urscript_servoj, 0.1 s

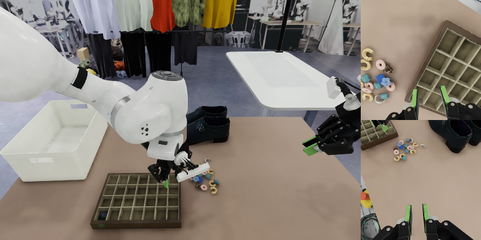R joints -11 -58 -1 -166 37 113 -91, 310 -339 207, 22 53 -82, 92 -38 0, 22. L joints -41 -3 -8 -135 2 134 96, 321 33 63, 0 0 -100, -58 81 0, 41. Camera -95 4 577, 82 0 -57, 0 -100 0
servoj([-0.1877, -1.0040, -0.0222, -2.8994, 0.6519, 1.9717, -1.5806]) # right
rq_move(190) # right
servoj([-0.7180, -0.0455, -0.1371, -2.3638, 0.0377, 2.3463, 1.6836]) # left
rq_move(134) # left

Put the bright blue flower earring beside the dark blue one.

rq_move(192) # right
servoj([-0.7317, 0.1097, -0.1537, -2.1677, 0.0683, 2.3001, 1.7402]) # left
rq_move(133) # left
